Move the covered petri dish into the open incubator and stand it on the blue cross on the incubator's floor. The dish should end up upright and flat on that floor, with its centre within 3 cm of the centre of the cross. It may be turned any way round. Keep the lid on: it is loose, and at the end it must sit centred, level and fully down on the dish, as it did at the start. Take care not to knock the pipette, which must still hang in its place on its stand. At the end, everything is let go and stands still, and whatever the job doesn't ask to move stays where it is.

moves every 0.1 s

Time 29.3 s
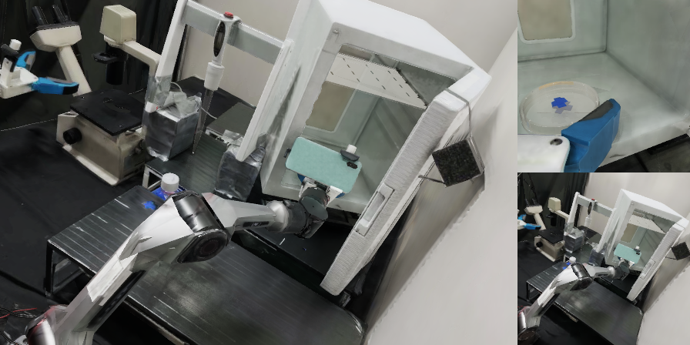C532 R585635474538516591592501461111

hold
hold
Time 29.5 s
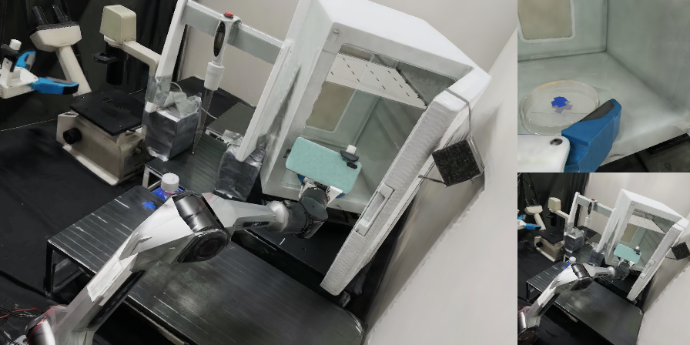C532 R585635474538516591592501461113

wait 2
R498495494
R497491489
R493484480499500500500
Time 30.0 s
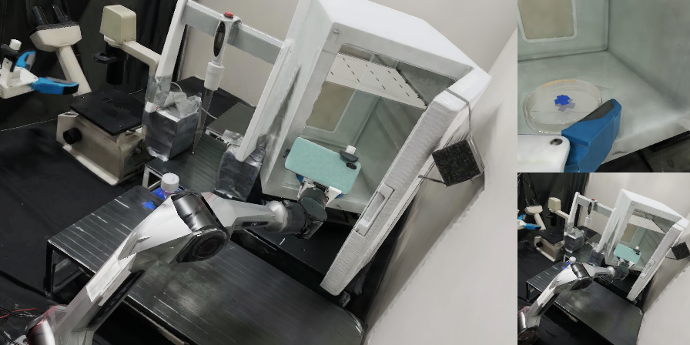C532 R583635473537517591592502462113

R492476471498501500500
R492468461498504499500
